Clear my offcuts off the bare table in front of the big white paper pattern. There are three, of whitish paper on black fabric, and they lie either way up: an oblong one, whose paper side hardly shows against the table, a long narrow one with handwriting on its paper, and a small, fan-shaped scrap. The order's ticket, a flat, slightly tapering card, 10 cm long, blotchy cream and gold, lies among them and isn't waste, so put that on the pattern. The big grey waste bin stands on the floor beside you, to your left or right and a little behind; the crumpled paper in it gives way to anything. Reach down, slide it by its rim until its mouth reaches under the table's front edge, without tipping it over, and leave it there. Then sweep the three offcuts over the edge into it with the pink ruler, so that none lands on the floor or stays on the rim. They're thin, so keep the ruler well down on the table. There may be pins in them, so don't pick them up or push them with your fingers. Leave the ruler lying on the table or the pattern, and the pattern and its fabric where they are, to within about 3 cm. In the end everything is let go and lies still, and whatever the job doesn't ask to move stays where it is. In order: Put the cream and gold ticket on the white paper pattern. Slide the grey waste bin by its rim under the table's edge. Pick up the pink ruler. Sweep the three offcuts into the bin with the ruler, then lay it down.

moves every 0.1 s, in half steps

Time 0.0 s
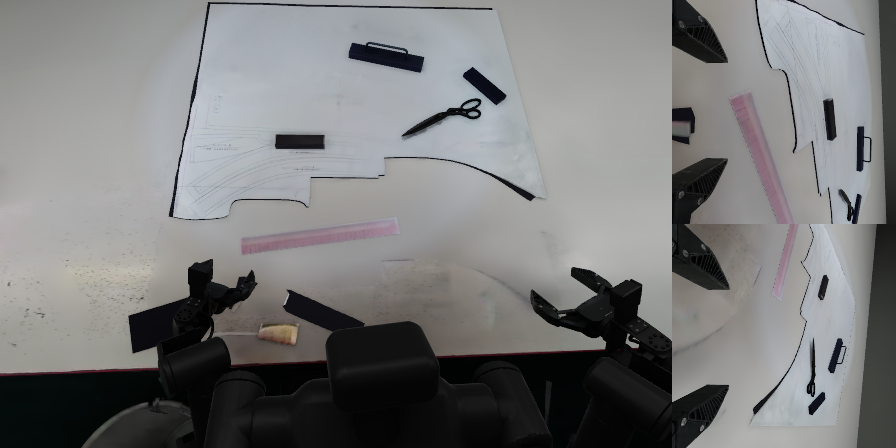C568 R616731309462557573589502545108e610739204 L432766328524558578596498472109e437754207

L504502491497508503460
L511502482497516505460
L520506462493534513465
L527510445489548518482
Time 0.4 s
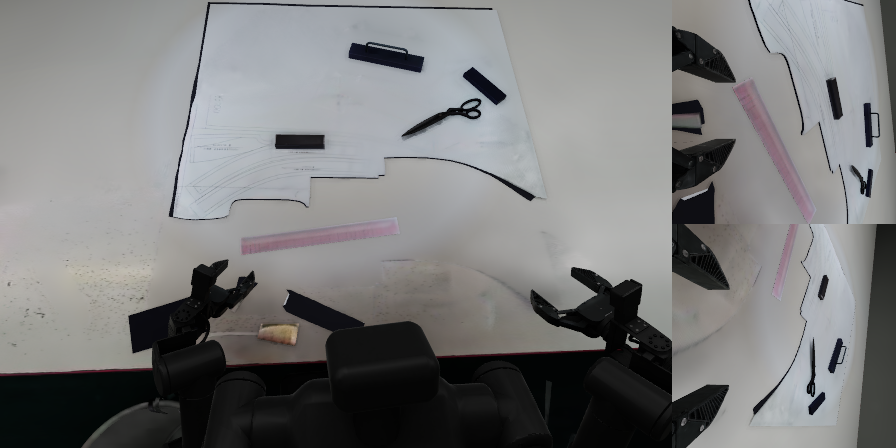C568 R616731309462557573589502545108e610739204 L436766323534562570589503454071e429749204

L528516435486554521500
L529516431484556523500
L529516429484558523500
L531514432486558523500
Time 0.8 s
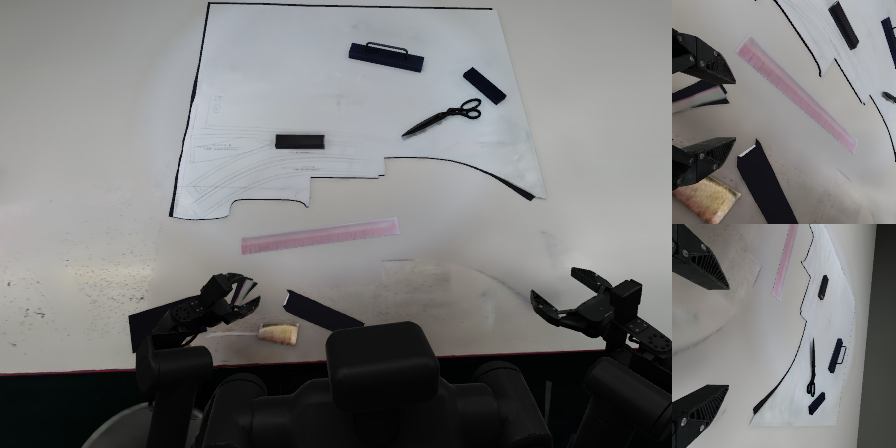C568 R616731309462557573589502545108e610739204 L444769309548575546561509421069e413736199

L531516432486558523500
L531514432486558521500
L531514432486558521500
L530512433486558523500
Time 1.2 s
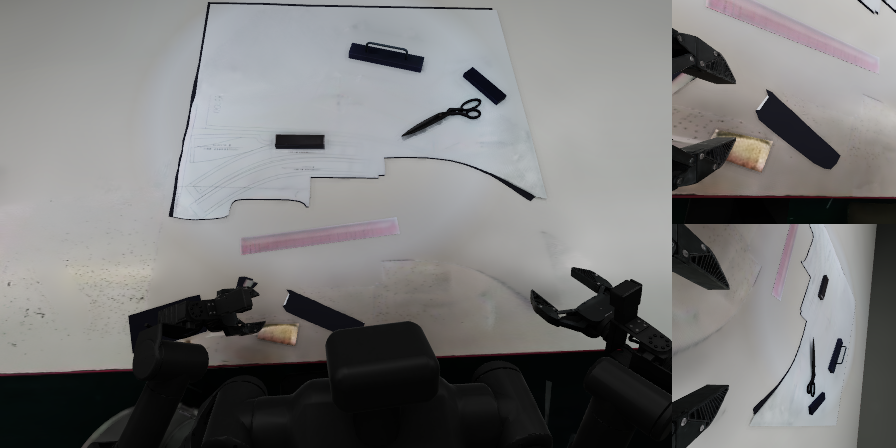C568 R616731309462557573589502545108e610739204 L450771295548586517521507403069e400724202

L528510439487554519500
L529508446490548516500
L518508461493532511500
L513506474494520507500
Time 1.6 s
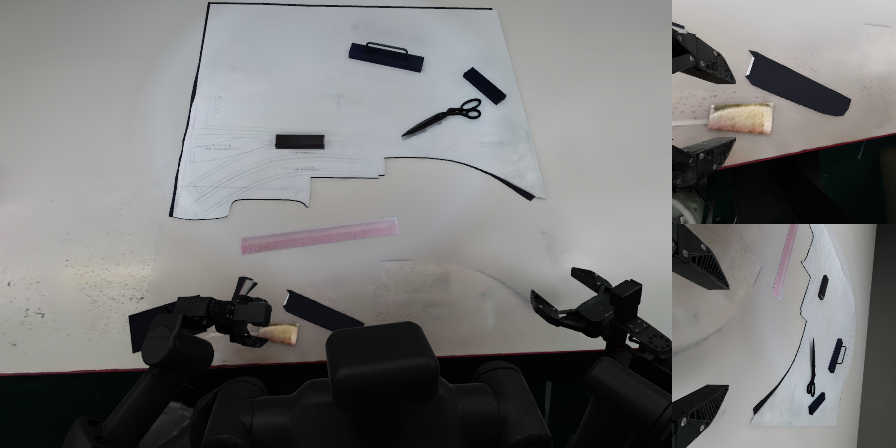C568 R616731309462557573589502545108e610739204 L455772286542591498492501400069e392716210

L506504487497508503500e487484517
L503500495
hold
hold
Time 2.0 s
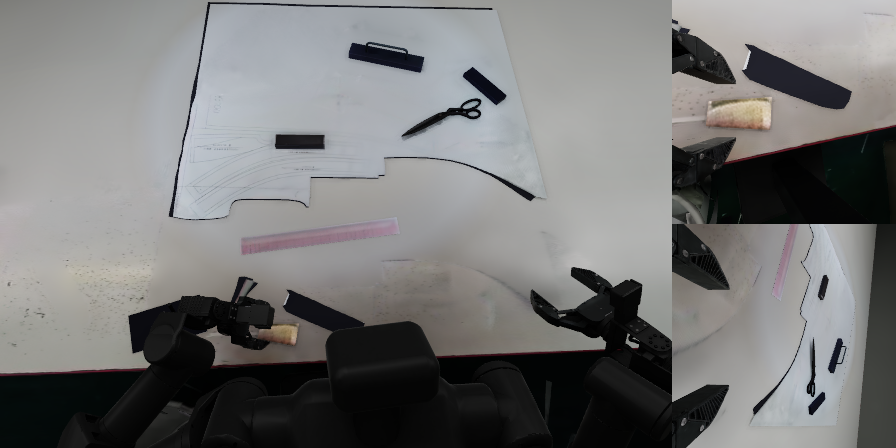C568 R616731309462557573589502545108e610739204 L455773285541591496490500401069e391714211

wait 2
L499512502498506499500
L497524505500510500500
L489546510500514500500
L489562510500518500500
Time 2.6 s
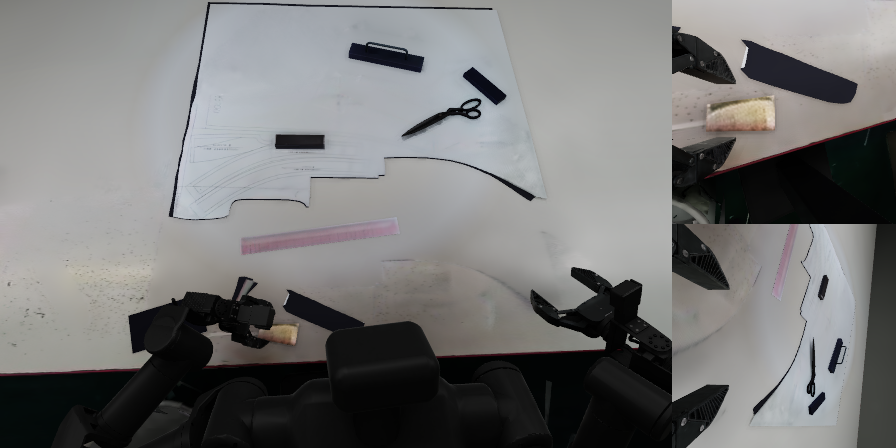C568 R616731309462557573589502545108e610739204 L455777286541591494483501401069e390712214

L491552504498510501500
L496536499
L500522500
L500516500
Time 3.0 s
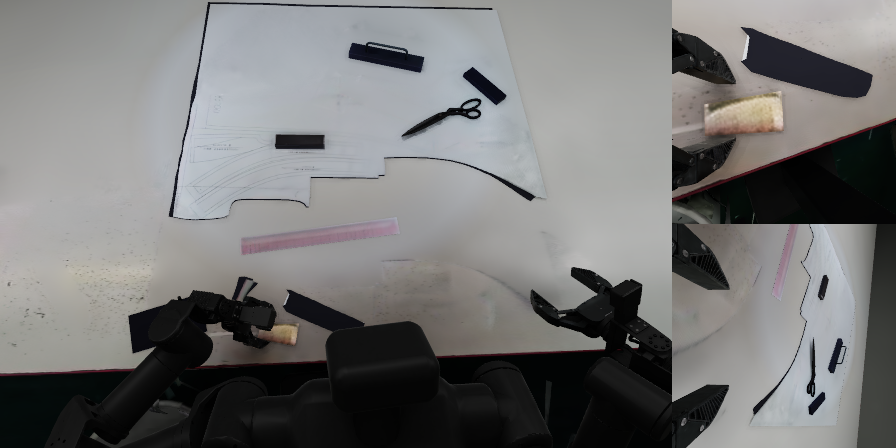C568 R616731309462557573589502545108e610739204 L454786286540591491479500402069e388711218

L499512502
L498512501
L498508501
L498506501
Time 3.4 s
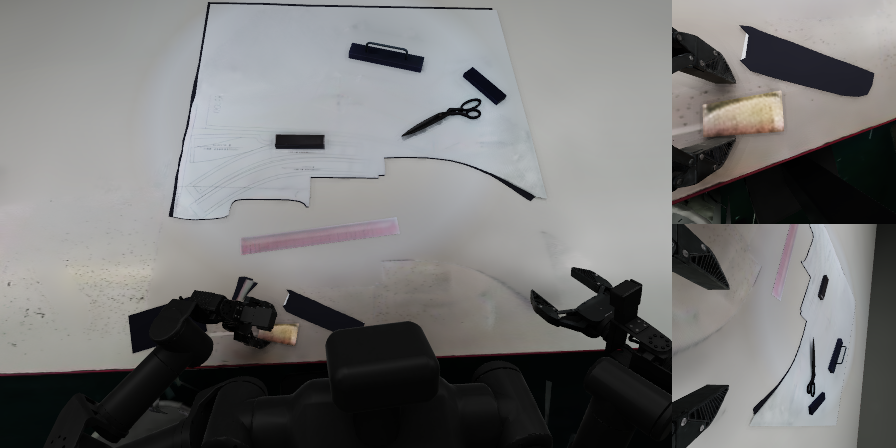C568 R616731309462557573589502545108e610739204 L454787286540591491478500402070e388711218

L498506501
L498506501
L498506501
L498506501
L496506501
L496506501
L498506501
L498506501
L496506501
L496506501
L496506501
L496502501
L496498501
L498496501500498500489
L498496501500500500490
L500498500500500500468
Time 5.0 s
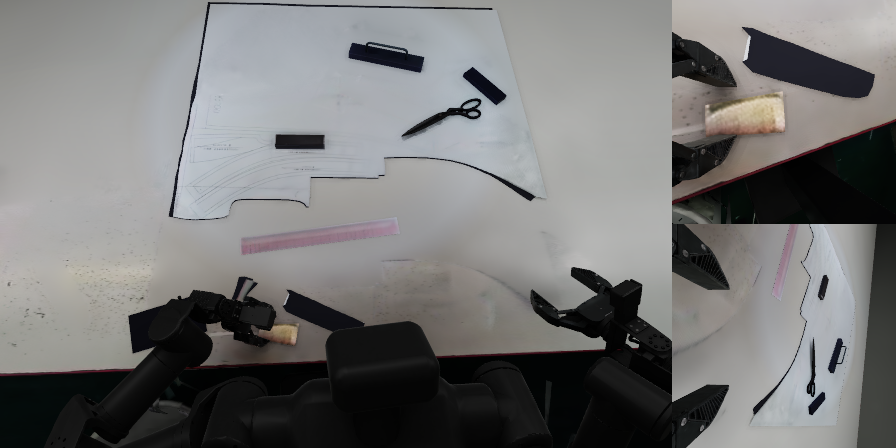C568 R616731309462557573589502545108e610739204 L454786287540591491478500402058e388711218

L500500500500500500473
L499502502500500500481
L498500501500500500486
L498500501500500500486
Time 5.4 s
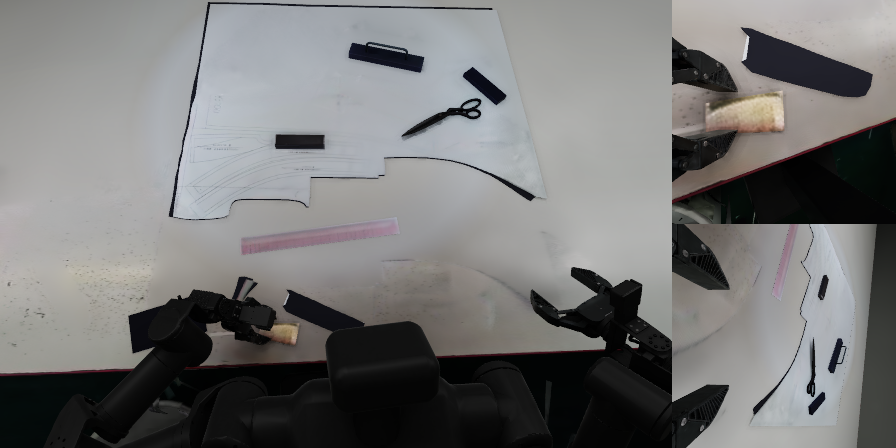C568 R616731309462557573589502545108e610739204 L454786287540591491478500402050e388711218

L498500499500498500486
hold
hold
hold
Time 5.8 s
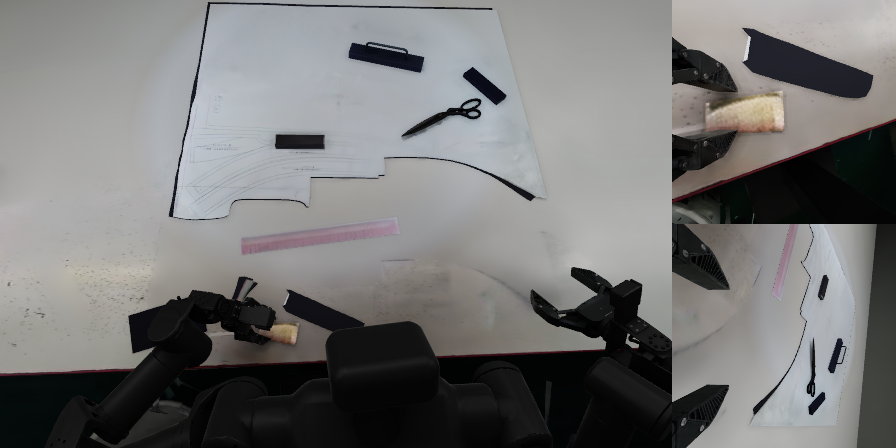C568 R616731309462557573589502545108e610739204 L454786287540591491479500402050e388711217

hold
L500486500
L500470500
L492458521502494501490
L483454539502488501490
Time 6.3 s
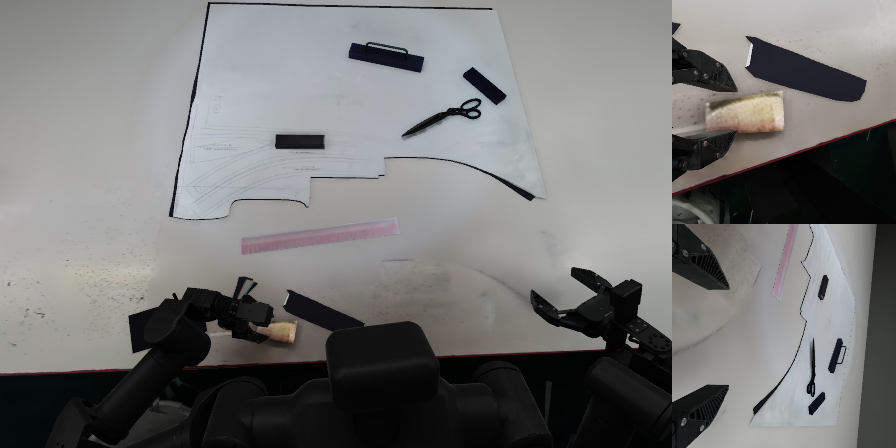C568 R616731309462557573589502545108e610739204 L453780288540591492482499402050e388711218

L462468581502474501490
L447486616502462501490
L435494630501458502490
L435494630501458502490
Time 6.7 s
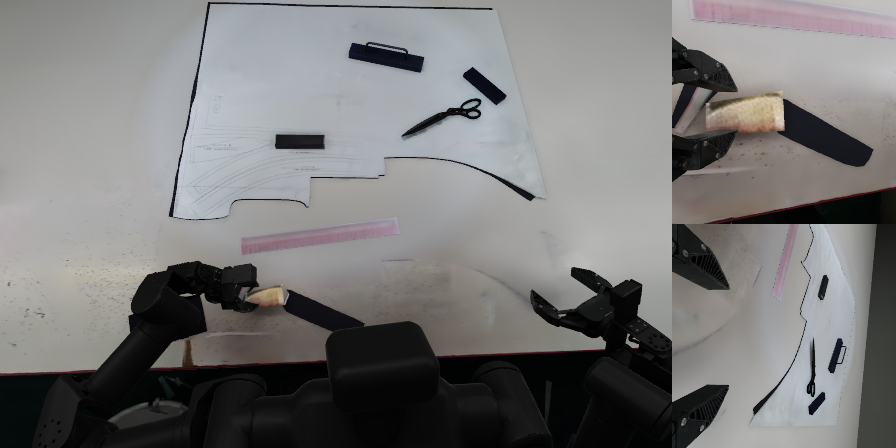C568 R616731309462557573589502545108e610739204 L443777310541591502509499400050e386709230

L434494632503456503490
L432494631503456503490
L436490634502458501490
L443490636502458499490
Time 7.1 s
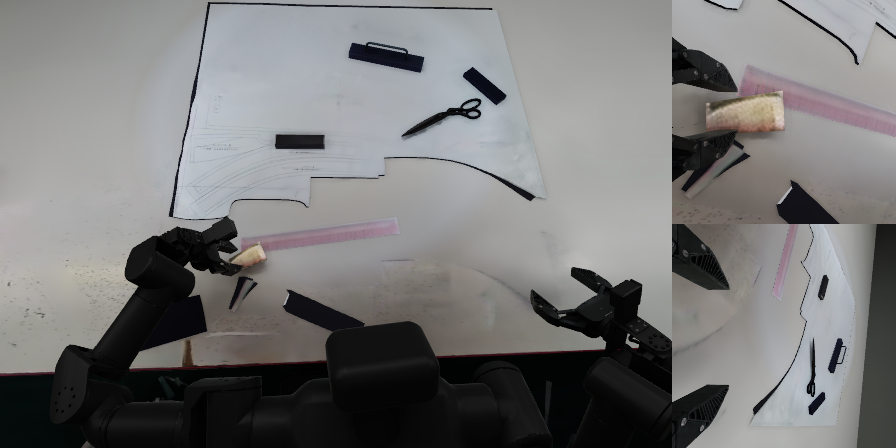C568 R616731309462557573589502545108e610739204 L428777336537592515540499408050e388713245

L445488637502456499490
L444490632502456499490
L442490632502458499490
L443490630502458499490
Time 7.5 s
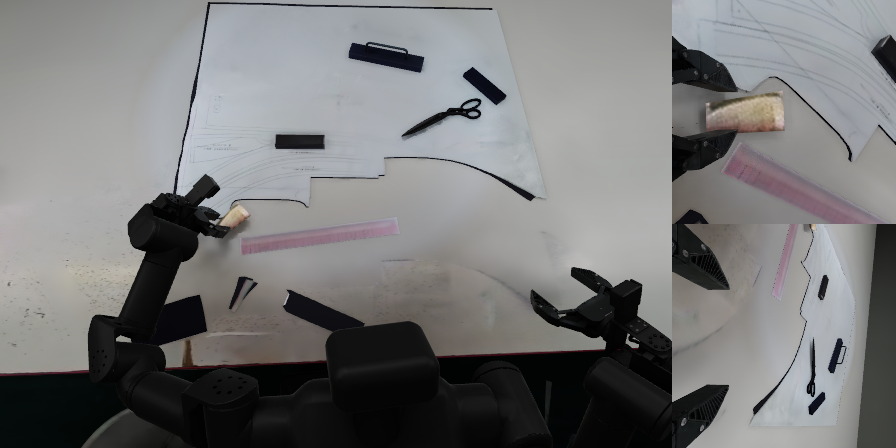C568 R616731309462557573589502545108e610739204 L416777362530592527567500425050e398720264

L444492624502458501490
L447494616500460500490
L461504587501470498490
L473510563502480499490
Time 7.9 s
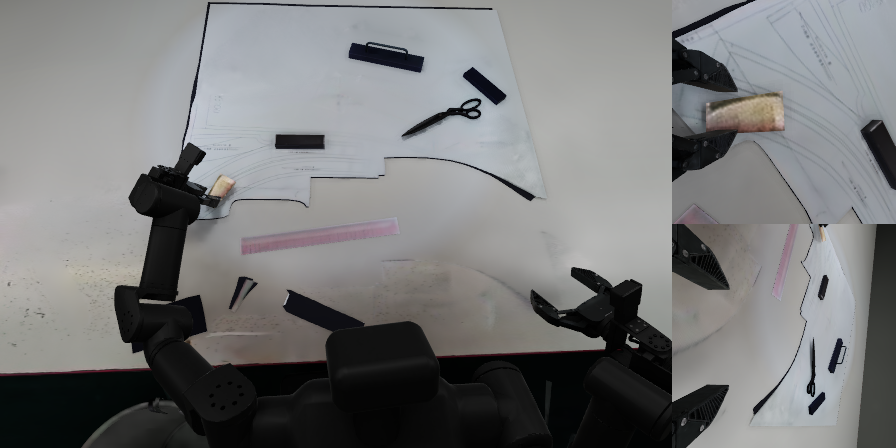C568 R616731309462557573589502545108e610739204 L406778382523591534583500444050e409719281

L483524533500490500490
L494530513
L497528503
L500524500
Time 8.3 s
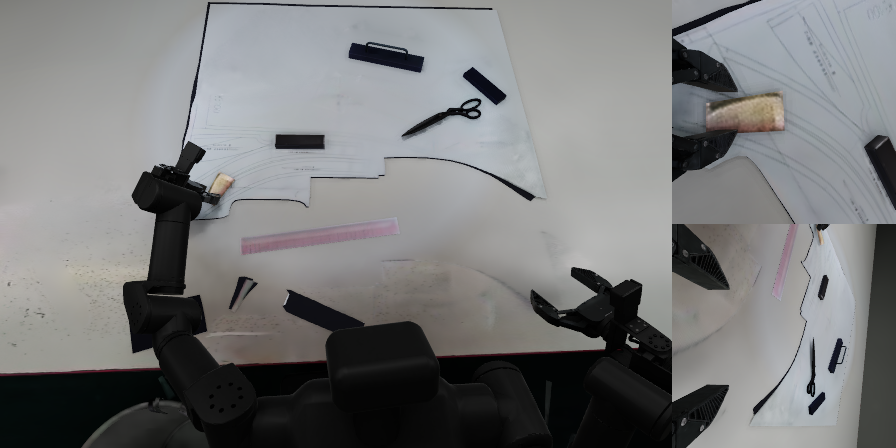C568 R616731309462557573589502545108e610739204 L405783386522591534584500446050e413719285

L500514500
L500506500
hold
hold
hold
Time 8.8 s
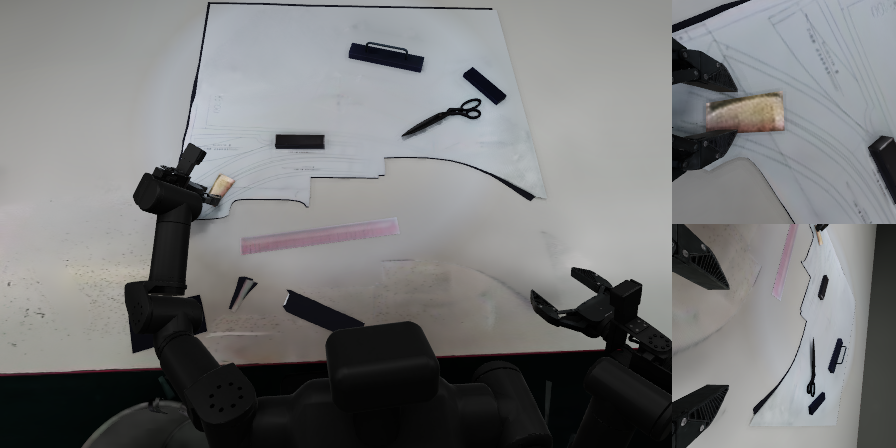C568 R616731309462557573589502545108e610739204 L405784385522591534584500446050e413720285

L500500500500500500520
L500498500500500500520
L500498500500500500516
L500500500500500500506
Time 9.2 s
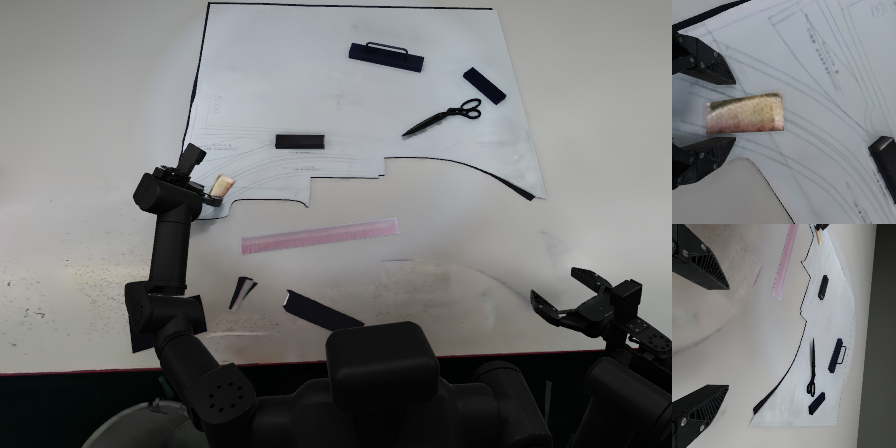C568 R616731309462557573589502545108e610739204 L405784385522591534584500446068e413720285

hold
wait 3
L500482492
L498464485
L495446465502498501508
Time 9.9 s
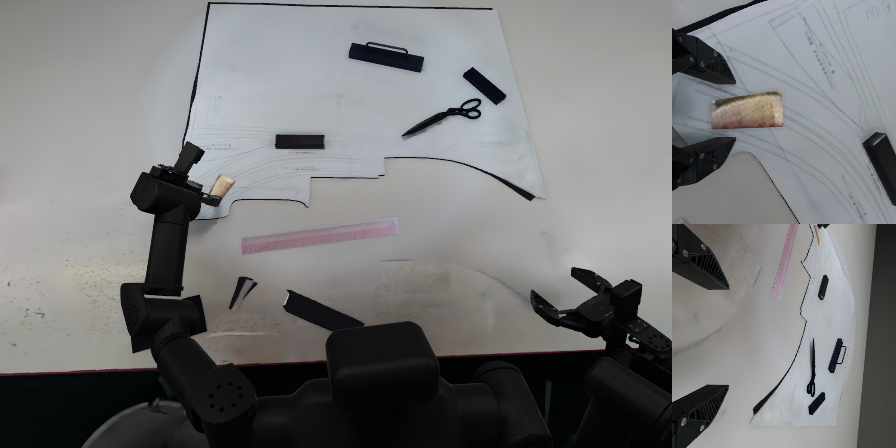C568 R616731309462557573589502545108e610739204 L405779383522591534585500447069e410719282

L493436448502496501508
L491454417504490501506
L491476392506486500500
L489498369506484500500
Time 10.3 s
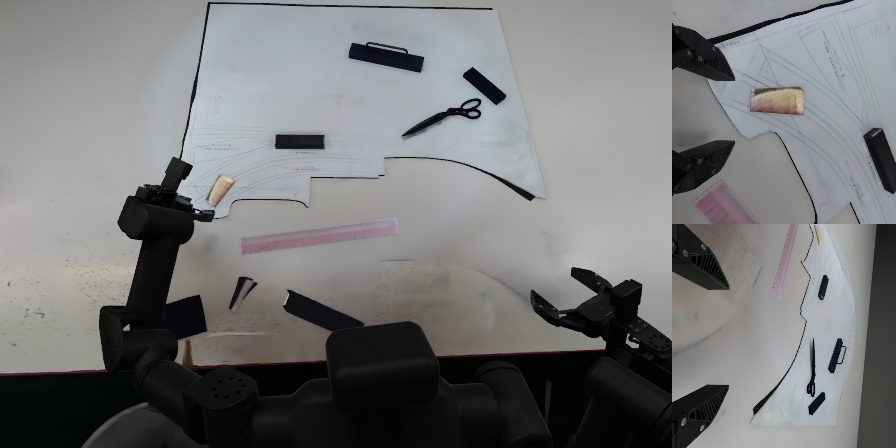C568 R616731309462557573589502545108e610739204 L403770365519590540589501454076e400723265

L489502363506482500500
L488504358506480500500
L486504358506480500500
L486504358507478498500
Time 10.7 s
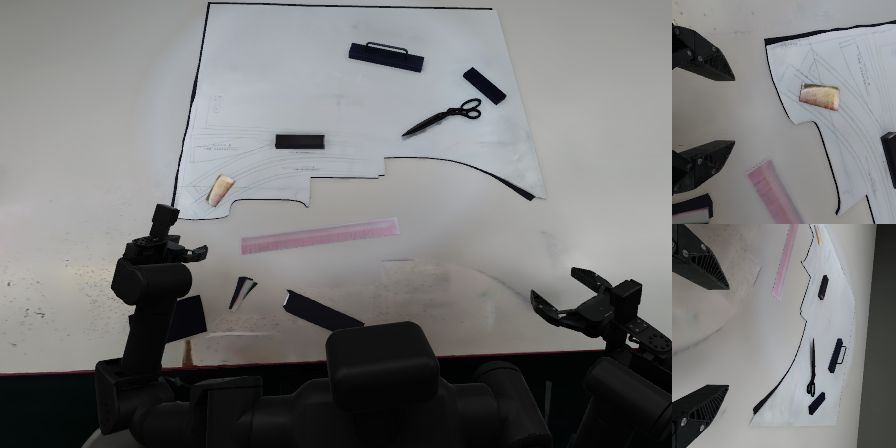C568 R616731309462557573589502545108e610739204 L401769341514587547594503465076e398732242

L491508355505476497500e577582382
L494506341507474498500e582566362
L492506326507474498500e586542339
L486504341505476497500
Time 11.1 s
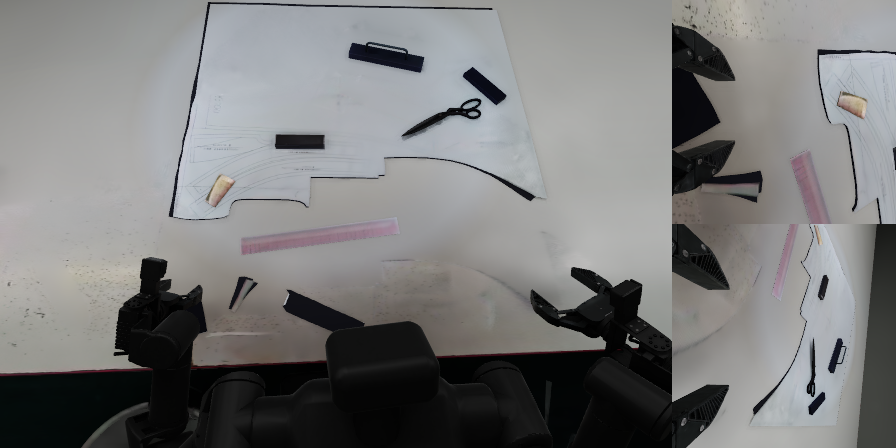C568 R616731309462557573589502545108e610739204 L399769309507584554598502482076e417745214

L484498355506478500500
L484498355506478500500
L484498357506476500500
L482498357506476500500e643464397
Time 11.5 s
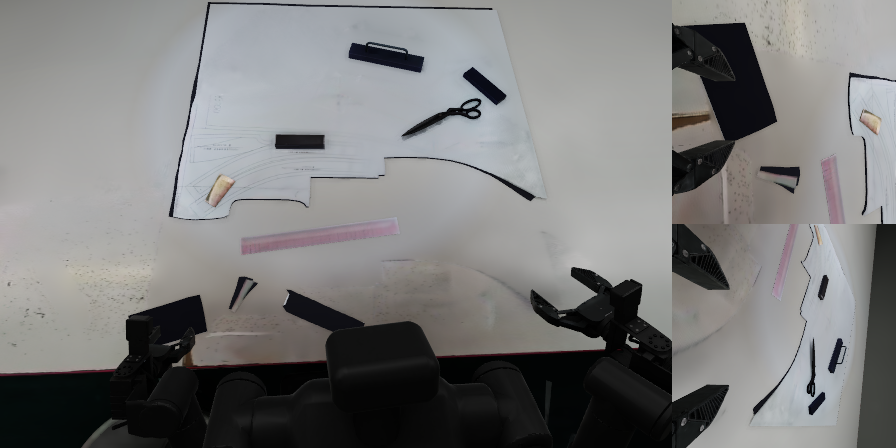C568 R616731309462557573589502545108e610739204 L397769282501580559600501497076e443746191

L482494359503476497500e573346325
L481494400499482502500e521318336
L484500382501480502500e509156310
L484504351504472501500e513056342
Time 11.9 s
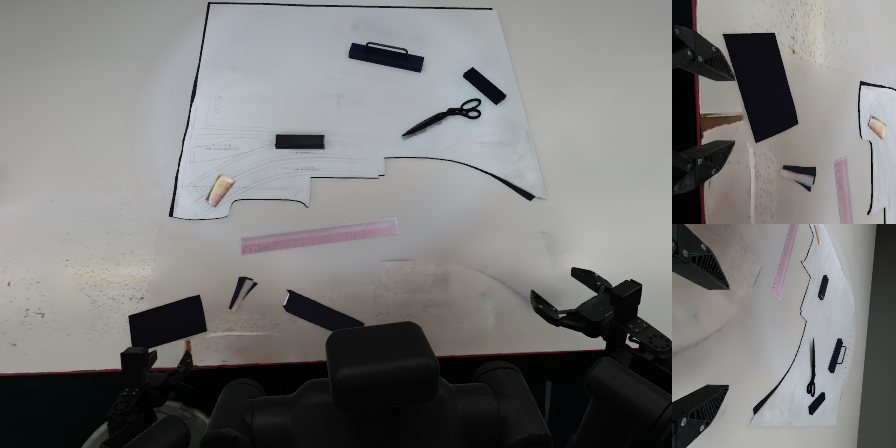C568 R616731309462557573589502545108e610739204 L396771271499579561600502499076e450730173

L474520332507454498500e505058394
L457528319509436496500e506128448
L442562327505426497500e508268486
L447598349498430499500e508408500
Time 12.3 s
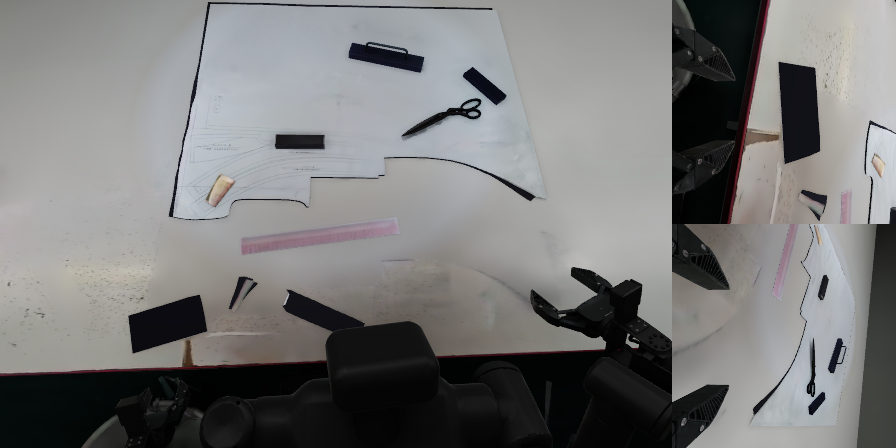C568 R616731309462557573589502545108e610739204 L391781247480575563596502528076e452682159

L493634409495456495500
L505634481503468497500
L503638495504466499500e495612505
L502638494504466499500e494610515
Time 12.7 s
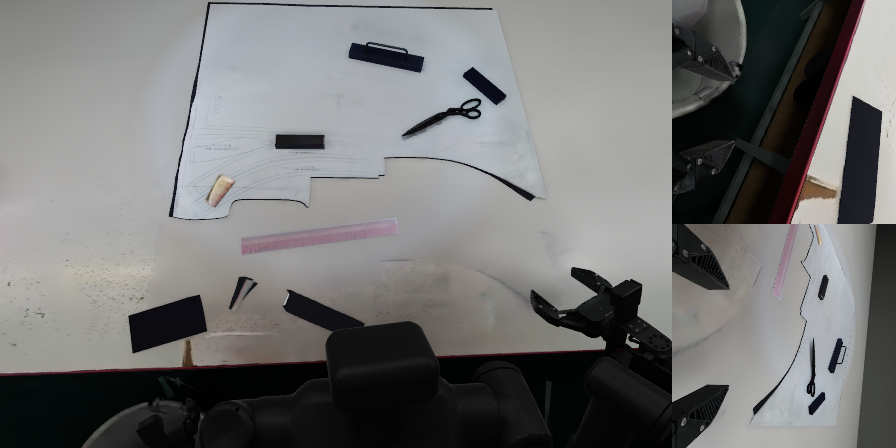C568 R616731309462557573589502545108e610739204 L389808238464575555585502553076e453697160

L506642493505468497500
L502642494504468499500
L501636496504468499500e509614544
L501632496504468499500e501606552
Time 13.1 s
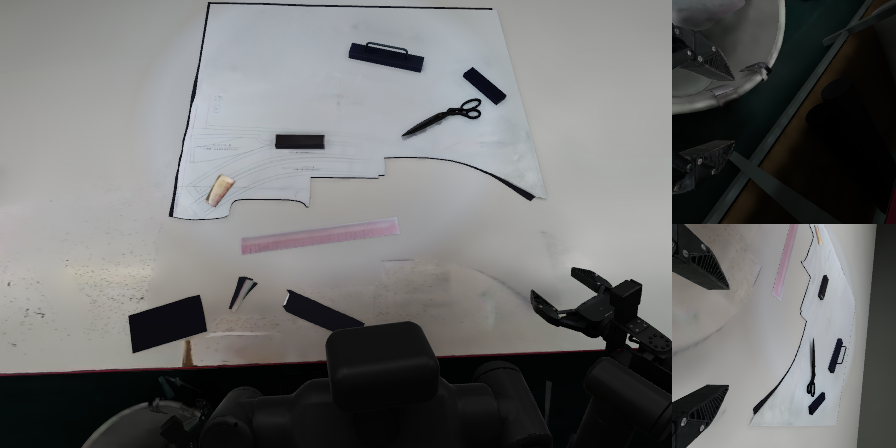C568 R616731309462557573589502545108e610739204 L388832235452574548572501570076e455718165

L503612497502474499500
L504594499502478499500
L500562500502486501500
L503540503500492500500e476524521
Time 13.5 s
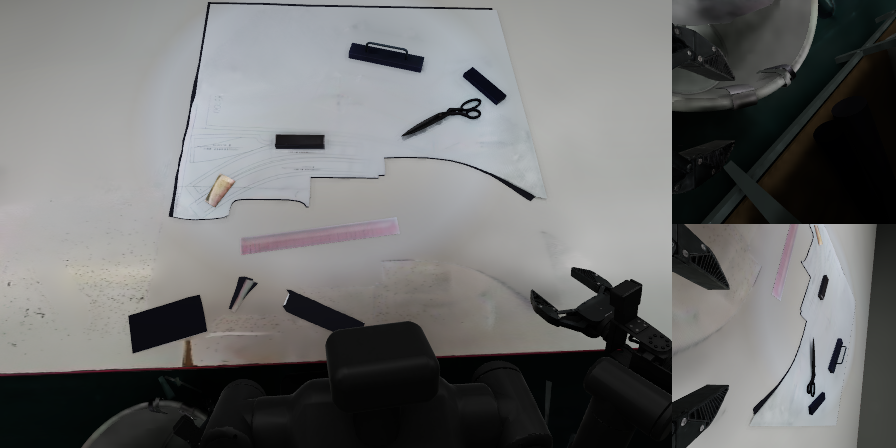C568 R616731309462557573589502545108e610739204 L388852233445573541559500581076e456733174

L501518502e476508506
L505508503
L504502501
hold
L503500503
hold
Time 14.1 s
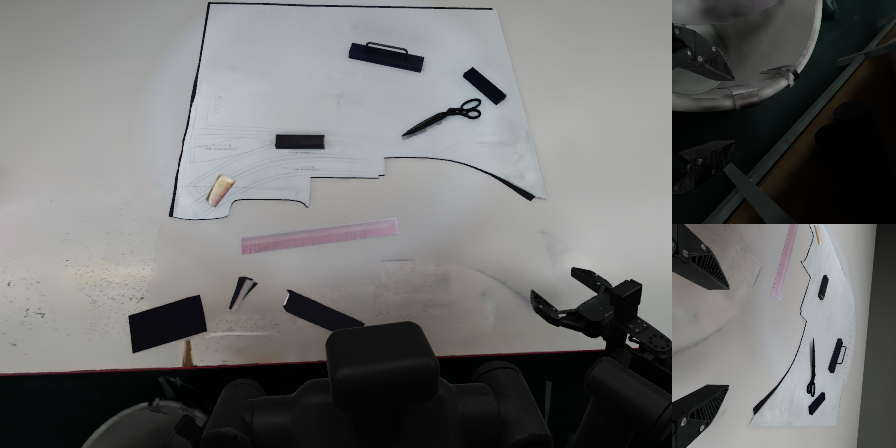C568 R616731309462557573589502545108e610739204 L388853233445573540559500581076e454734175

hold
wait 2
L490508485
L482514468
L481538470
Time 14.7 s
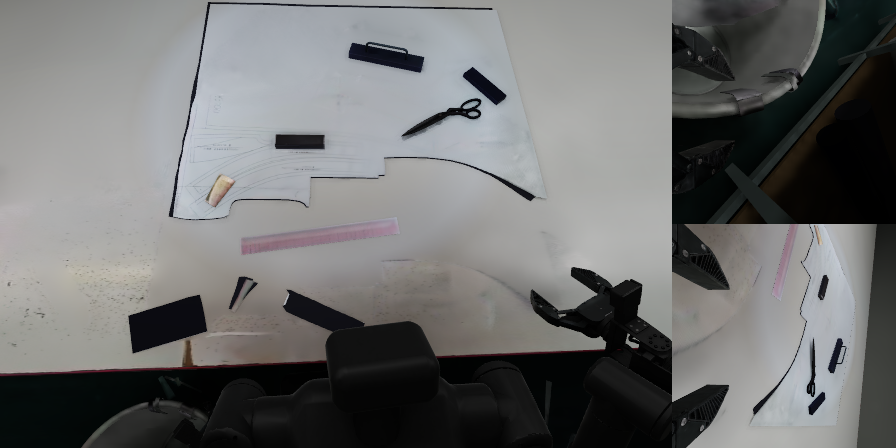C568 R616731309462557573589502545108e610739204 L387856230445573540559500581076e453735177

L487556486e467536537
L494562500500500500479e463542546
L499562502498502499479
L504554501500500500484
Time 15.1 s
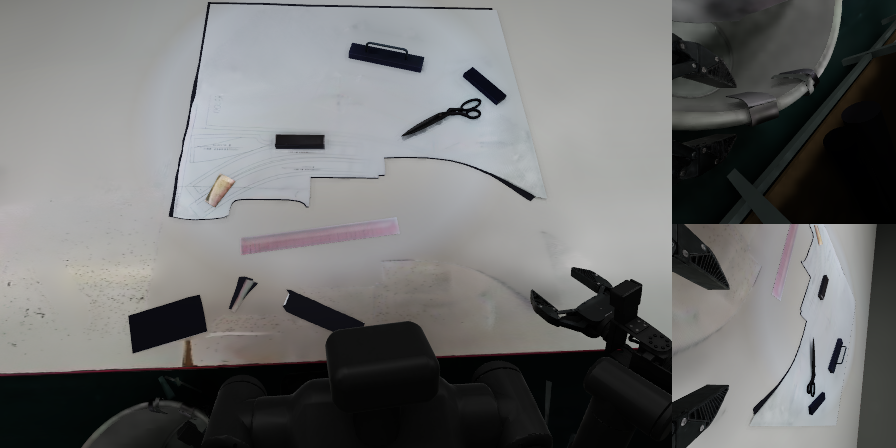C568 R616731309462557573589502545108e610739204 L386866229445573540559500581060e449742184

L499544504500498500494
L500532500e481522534
L498520501e477514525
L502512501498504499460
